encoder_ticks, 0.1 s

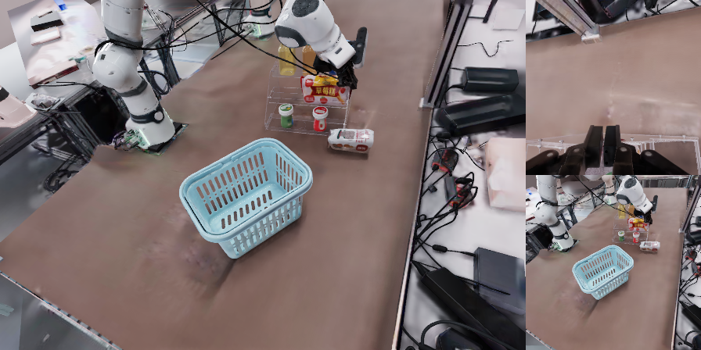R joints 26 31 -6 -99 46 151 -17, 712 312 177, 31 45 -84, 12 -89 -44, 0. Camera 878 -606 743, -37 56 -74, 90 42 -13
2342,2400,1982,919,2572,3763,1851,0

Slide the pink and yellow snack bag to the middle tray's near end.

2343,2351,1996,841,2594,3795,1825,0
